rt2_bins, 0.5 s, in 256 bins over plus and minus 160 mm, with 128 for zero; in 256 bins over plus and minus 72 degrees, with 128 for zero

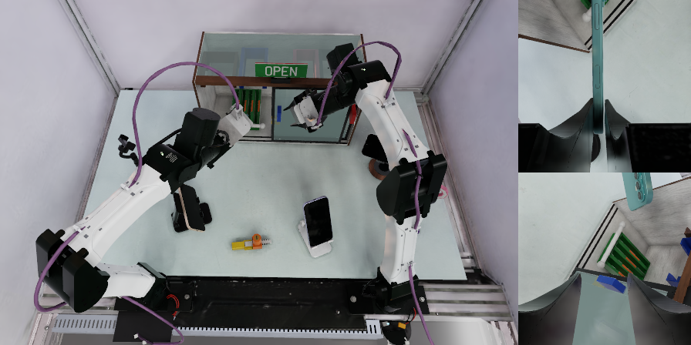R 406 -53 266, -4 84 -54, 65 44 63, 41. L 337 144 242, 77 -24 -59, -58 -66 -48, 10. Camera -169 6 955, 51 2 -86, 2 -100 -2

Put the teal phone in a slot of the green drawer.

0 136 173 59 98 96 114 124 171 123 128 100 143 167 255
